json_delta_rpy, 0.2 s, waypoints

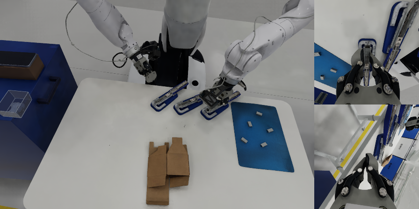R 274 -143 31, 48 61 -63, 38 50 78, 0. L 421 124 52, 17 -21 -96, -77 -64 0, 10. Camera 926 -90 729, -59 -2 -81, -7 100 3

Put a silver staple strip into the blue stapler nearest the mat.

{"right": {"position": {"x": -0.1, "y": 0.1, "z": -0.1}}, "left": {"position": {"x": 0.1, "y": -0.2, "z": -4.0}, "rotation": {"roll": 0.0, "pitch": 0.1, "yaw": -0.1}, "grip": 0.00}}
